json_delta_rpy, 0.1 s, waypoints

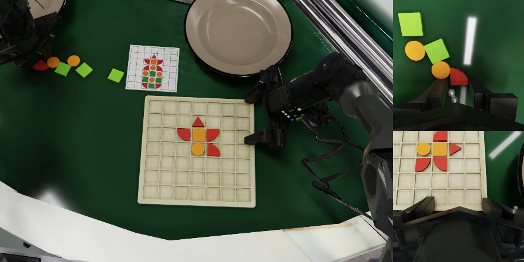R 368 -108 21, -5 51 -86, 100 10 0, 76. L 436 341 14, 0 0 -100, -80 60 0, 31. Camera -7 -1 865, 37 0 -93, 12 -99 5

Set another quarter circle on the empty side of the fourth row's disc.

{"right": {"position": {"x": -8.3, "y": -3.0, "z": -14.4}, "rotation": {"roll": -1.4, "pitch": 2.3, "yaw": -0.2}}, "left": {"position": {"x": -1.6, "y": 1.9, "z": -4.6}, "rotation": {"roll": -0.1, "pitch": 0.9, "yaw": 0.2}}}
